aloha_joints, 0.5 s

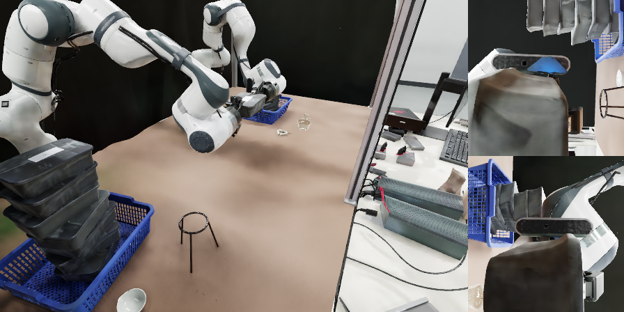R joints 32 29 -12 -107 99 97 134, 526 -46 298, -18 98 -7, -1 7 100, 48. L joints -42 25 20 -118 -114 99 -129, 520 49 296, 1 -100 -1, -1 1 -100, 48. Camera 948 -853 630, -42 75 -51, 87 49 0
[-0.735, 0.429, 0.341, -2.055, -1.981, 1.733, -2.255, 0.54, 0.566, 0.502, -0.212, -1.860, 1.728, 1.694, 2.336, 0.55]

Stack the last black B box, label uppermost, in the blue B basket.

[-0.737, 0.428, 0.345, -2.055, -1.989, 1.726, -2.254, 0.09, 0.566, 0.502, -0.210, -1.858, 1.722, 1.698, 2.337, 1.00]
